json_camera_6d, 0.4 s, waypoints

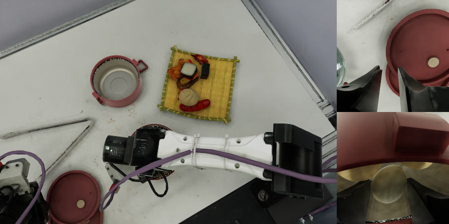R -19 100 721, -5 16 99, -50 -86 12, 50. L -321 236 651, -9 -16 98, 98 -19 6, 24. Camera 775, 1 -27 -96
{"right": {"position": [-0.019, 0.100, 0.721], "rotation": [-0.866, 0.485, -0.121, -0.498, -0.859, 0.117], "gripper": 0.050}, "left": {"position": [-0.321, 0.236, 0.651], "rotation": [-0.181, -0.968, -0.174, 0.979, -0.194, 0.056], "gripper": 0.024}}

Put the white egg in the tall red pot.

{"right": {"position": [-0.023, 0.097, 0.722], "rotation": [-0.872, 0.472, -0.126, -0.485, -0.868, 0.109], "gripper": 0.065}, "left": {"position": [-0.322, 0.236, 0.651], "rotation": [-0.174, -0.970, -0.171, 0.981, -0.185, 0.052], "gripper": 0.024}}
